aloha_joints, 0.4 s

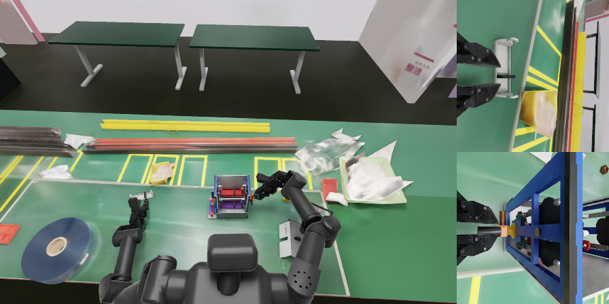R joints -77 -30 -92 43 153 1 72, 542 -153 148, -3 50 -86, 100 6 0, 18. L joints 6 42 9 -86 46 23 7, 515 569 62, 83 24 -50, 28 -96 0, 31. Camera -105 0 1324, 64 2 -77, 4 -100 1
[0.101, 0.732, 0.150, -1.506, 0.811, 0.405, 0.122, 0.29, -1.349, -0.519, -1.608, 0.750, 2.663, 0.020, 1.250, 0.17]

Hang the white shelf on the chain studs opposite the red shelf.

[-0.014, 0.710, 0.081, -1.361, 0.765, 0.361, 0.062, 0.30, -1.349, -0.519, -1.608, 0.750, 2.663, 0.020, 1.250, 0.09]
